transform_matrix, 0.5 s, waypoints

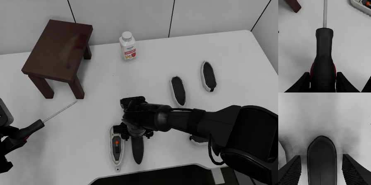R 274 10 22, 14 0 -99, -2 -100 -1, 50. L 232 315 196, 34 -30 -89, -83 -55 -13, 32. Camera 29 29 693, 52 -6 -86, -11 -99 0
right matrix: 0.990 -0.022 0.143 0.274 -0.023 -1.000 0.002 0.010 0.143 -0.006 -0.990 0.022; gripper: 0.050
left matrix: 0.450 -0.827 0.336 0.232 -0.783 -0.547 -0.297 0.315 0.430 -0.129 -0.894 0.196; gripper: 0.032

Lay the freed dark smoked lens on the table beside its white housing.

right matrix: 0.991 -0.023 0.135 0.273 -0.022 -1.000 -0.006 0.010 0.135 0.003 -0.991 0.016
left matrix: 0.451 -0.827 0.336 0.232 -0.782 -0.547 -0.298 0.314 0.430 -0.129 -0.894 0.196; gripper: 0.018
